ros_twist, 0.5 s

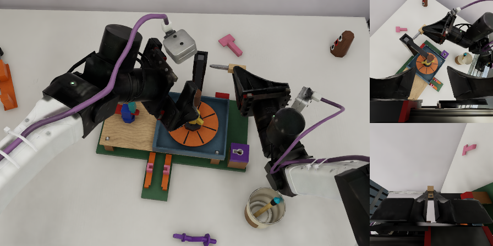R 453 -133 172, 99 14 0, 0 0 -100, 15. L 361 -2 222, 37 -78 -51, -84 -51 17, 91. Camera -12 22 863, 44 -4 -90, -1 -100 4

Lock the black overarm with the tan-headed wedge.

right_twist: {linear: {x: 0.001, y: 0.000, z: 0.001}, angular: {x: 0.00, y: 0.00, z: 0.00}}
right_gripper: {position: 0.000}
left_twist: {linear: {x: 0.000, y: 0.000, z: 0.000}, angular: {x: 0.00, y: 0.00, z: 0.00}}
left_gripper: {position: 0.091}
